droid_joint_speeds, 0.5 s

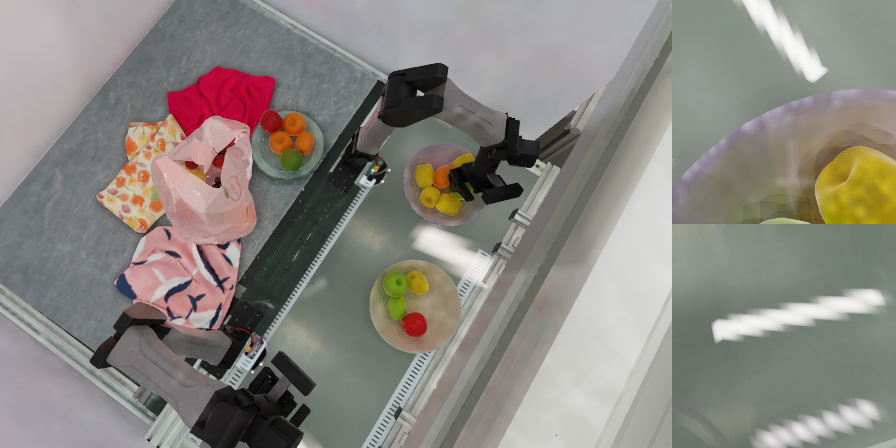R joints 2 63 72 -84 4 -82, 193 -353 202, 25 -5 -97, 96 -10 26, 74. L joints 23 101 70 -55 26 62, 296 387 41, 22 -38 -90, -66 -74 15, 66. Camera 170 -58 1053, -10 16 -98, 84 55 0

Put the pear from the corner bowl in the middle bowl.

[0.00, 0.00, 0.00, 0.00, 0.00, 0.00, 0.00, 0.05, -0.08, 0.14, -0.21, -0.03, 0.07, 0.38]
